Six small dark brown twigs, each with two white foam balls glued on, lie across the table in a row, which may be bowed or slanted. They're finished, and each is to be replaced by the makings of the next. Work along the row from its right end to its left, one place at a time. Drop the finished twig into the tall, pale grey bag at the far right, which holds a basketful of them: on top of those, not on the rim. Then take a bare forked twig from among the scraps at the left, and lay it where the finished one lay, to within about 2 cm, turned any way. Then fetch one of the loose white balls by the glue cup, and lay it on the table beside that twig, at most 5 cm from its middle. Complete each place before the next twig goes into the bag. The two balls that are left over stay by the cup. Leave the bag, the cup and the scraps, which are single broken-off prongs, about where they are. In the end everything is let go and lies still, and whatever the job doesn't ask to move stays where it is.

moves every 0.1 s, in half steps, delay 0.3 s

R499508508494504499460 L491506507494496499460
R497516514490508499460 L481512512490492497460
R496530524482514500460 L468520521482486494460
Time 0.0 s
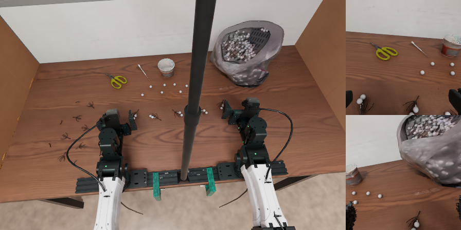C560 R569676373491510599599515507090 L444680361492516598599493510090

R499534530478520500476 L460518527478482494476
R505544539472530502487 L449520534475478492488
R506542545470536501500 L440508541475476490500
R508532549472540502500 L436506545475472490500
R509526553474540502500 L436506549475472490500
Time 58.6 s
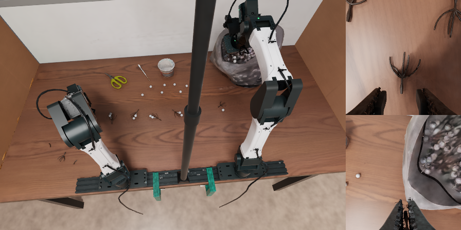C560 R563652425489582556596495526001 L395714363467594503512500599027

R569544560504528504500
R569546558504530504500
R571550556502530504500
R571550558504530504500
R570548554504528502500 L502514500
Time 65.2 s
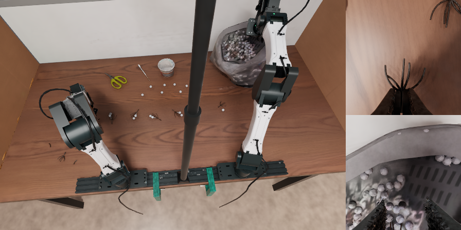C560 R597653455513568572598500482032 L398714363468595505512499599002

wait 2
L510494501500506500500
L522490504500512500500
L540480505500522500500
L552480505498528500500
L568482502496536498500
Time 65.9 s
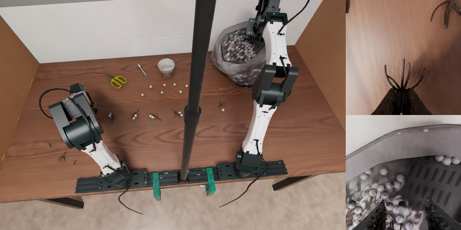C560 R597653455513568572598500482032 L398713364467594505513499599001

L580492499494542497500
L589500496492546495500
L593506496492548495500
L595514496492548495500
L597518496493548493500
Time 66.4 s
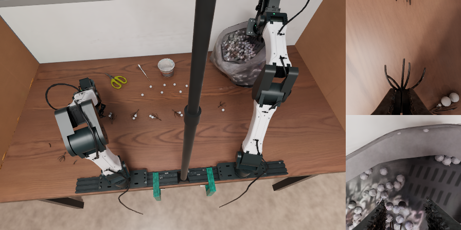C560 R597653455513568572598500482032 L409706368466593514532498595001

L595522494493546493500
L595522496493546493500
L595520496493546493500
L595520496492546495500
L593520496492546495500
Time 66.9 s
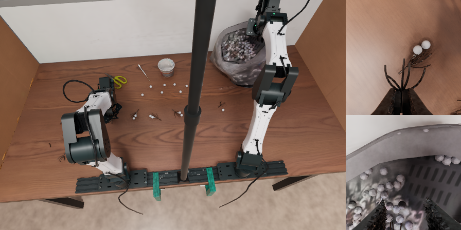C560 R597653455513568572598500482032 L427704370471593522559499581001

L593520496492548495500
L591520496492546495500
L591520498492548495500
L590520502494548495500
L590518504494548495500
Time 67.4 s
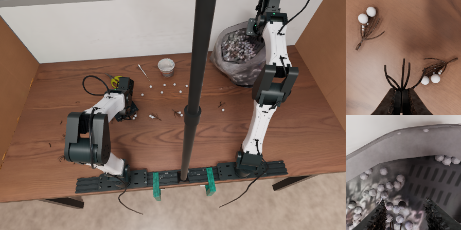C560 R597653455513568572598500482032 L445704373478593529581500559001

L592520506492548497500
L593518510492548497500
L595516514494548495500
L593516512494548495500
L593516510492548497500
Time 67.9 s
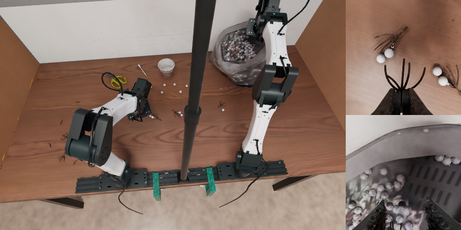C560 R597653455513568572598500482032 L463705374487593533595501533001

L595516510492550497500
L595516510492550497500
L596518508494550497500
L596518508494550497500
L596518508492550497500
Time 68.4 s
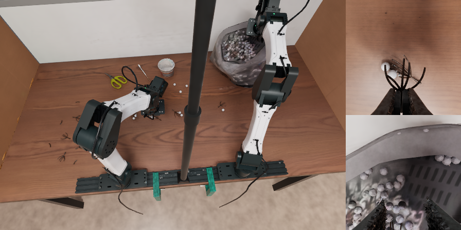C560 R597653455513568572598500482032 L480704377498594535600501504001

L596518508492550497500
L596520506492552499500
L596522502492552499500
L594524500492554499500
L593524498490552499500
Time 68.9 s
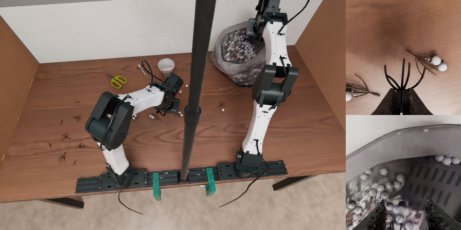C560 R597653455513568572598500482032 L498704381508593535597501475001

L593526498490554501500
L595532498490554501500
L593538498492554501500
L577554495490542501500
L561564491490528499500
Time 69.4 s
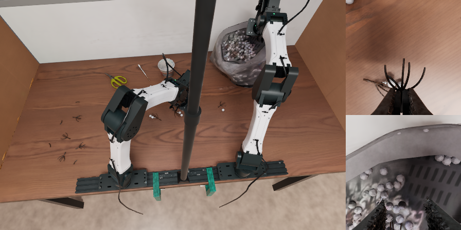C560 R597653455513568572598500482032 L516704384517593531585502448001

L545566490490518499500
L533552491492512499500
L527546492492510497500
L523544494494508497500
L521550494492508497500
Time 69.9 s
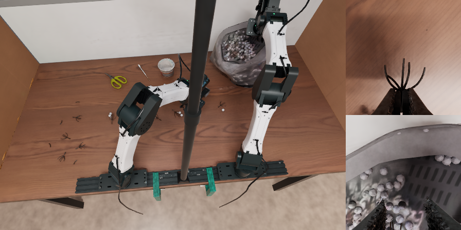C560 R597653455513568572598500482032 L528710385521594527574503433001

L519550490492506499500
L517548489492506499500
L517546489492506499500
L515546491492506499500
L515546491492504499500
